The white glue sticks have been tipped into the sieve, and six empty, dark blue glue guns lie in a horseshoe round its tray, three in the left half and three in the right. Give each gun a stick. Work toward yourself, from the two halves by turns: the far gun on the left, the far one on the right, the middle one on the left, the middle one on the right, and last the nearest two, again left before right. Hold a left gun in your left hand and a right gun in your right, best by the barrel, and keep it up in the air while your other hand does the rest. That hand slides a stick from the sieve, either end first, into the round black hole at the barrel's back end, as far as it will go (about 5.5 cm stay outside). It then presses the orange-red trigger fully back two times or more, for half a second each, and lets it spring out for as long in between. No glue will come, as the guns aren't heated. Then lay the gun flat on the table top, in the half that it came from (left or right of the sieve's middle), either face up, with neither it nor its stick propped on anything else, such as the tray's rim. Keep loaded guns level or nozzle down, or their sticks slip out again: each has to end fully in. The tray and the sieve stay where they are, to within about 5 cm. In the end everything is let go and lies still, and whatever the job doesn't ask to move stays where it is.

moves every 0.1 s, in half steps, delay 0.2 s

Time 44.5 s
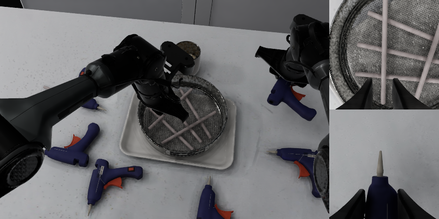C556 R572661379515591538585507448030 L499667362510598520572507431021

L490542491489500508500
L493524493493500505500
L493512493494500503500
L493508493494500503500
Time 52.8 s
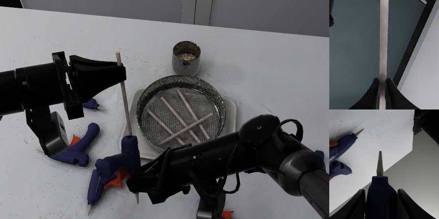C556 R485642307415553499466444424029 L484602332593512534464535587005

L498512498
L499510496
L499508496
L499506496
L499506496
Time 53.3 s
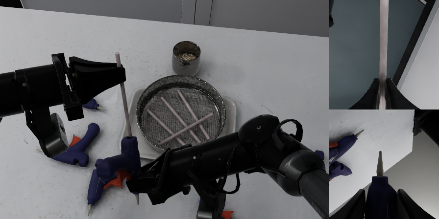C556 R485642306415553499466444424029 L483602332593512534464535586005

L501506494
L501506494
L501506494
L501506494
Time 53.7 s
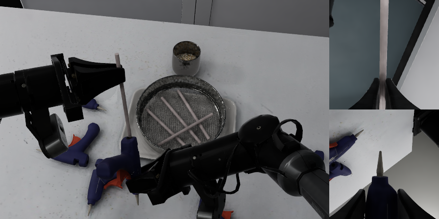C556 R485642306415553498466444424029 L483602332593512535463535586005

L503506491
L503506491
L503506491
L501506492
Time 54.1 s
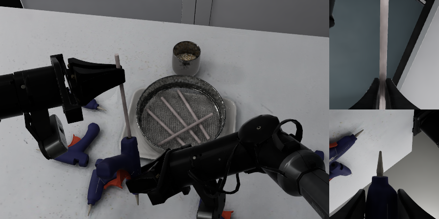C556 R485642306415553498466444424029 L483601331593512535463534587005

L501506492
L502510500490502502496
L501512506484502501496
L501520516473502498496
